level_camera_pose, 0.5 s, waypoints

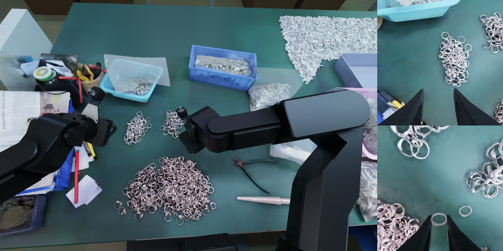R 56 546 212, 0 100 1, 83 -1 56, 19. L -215 477 240, 18 85 49, 94 0 -33, 37. Base. Camera 583, 5 88 47, 100 -6 0
R514637303500600501583499556019 L446619310518585549594500467037 B500500500

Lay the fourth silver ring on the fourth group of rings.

R538635319500600500585500552000 L446619310517585549594500467038
